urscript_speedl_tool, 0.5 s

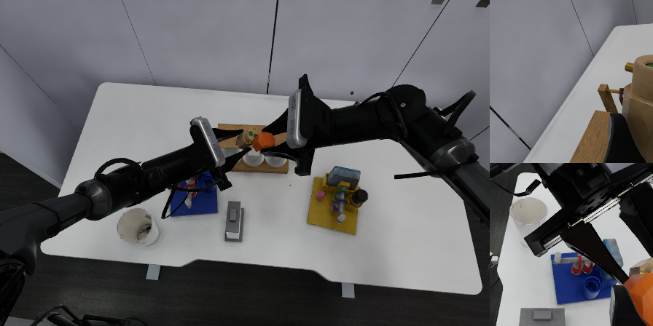R 42 479 270, -80 58 14, 10 -10 99, 34. L -7 533 295, 81 28 52, 41 35 -84, 30. Camera 858, 0 91 42, 100 0 0

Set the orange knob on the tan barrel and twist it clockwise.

speedl(in_tool([-0.006, -0.002, 0.011, 0.01, 0.01, 0.00]), a=5) # right
rq_move(255) # right
speedl(in_tool([-0.005, 0.022, 0.002, -0.09, 0.02, -0.02]), a=5) # left
rq_move(255) # left
